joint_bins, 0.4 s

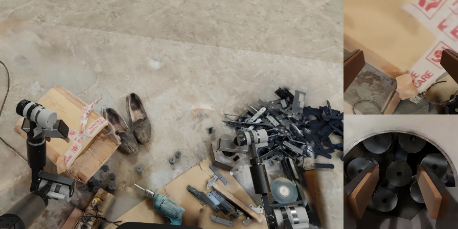R joints 136 -87 -108 -58 12 91 17, 597 -298 61, 20 -1 -98, -6 -100 0, 37. L joints -127 -90 101 -111 -13 146 -21, 491 470 335, 2 -2 -100, 2 -100 2, 74. Camera 79 -25 1445, 45 2 -89, 7 -100 1

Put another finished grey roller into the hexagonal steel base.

131 129 131 95 128 163 132 126 128 128 128 128 128 128 128 255
